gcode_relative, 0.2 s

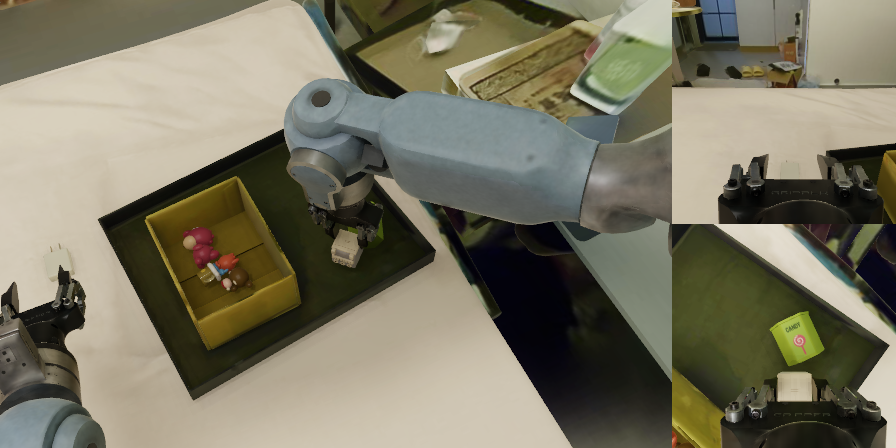R 633 -120 78, 11 -13 -98, -72 -70 1, 35. L 701 269 150, 90 -1 -44, -1 -100 1, 55. Camera 186 104 892, 49 -22 -84, -41 -91 0

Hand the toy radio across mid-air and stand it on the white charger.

T1 G91 G1 X3.2 Y7.4 Z30.7 A-0.5 B-1.2 C3.4 S0.0
T2 G91 G1 X0.0 Y0.0 Z0.0 A0.0 B0.0 C0.0 S55.3
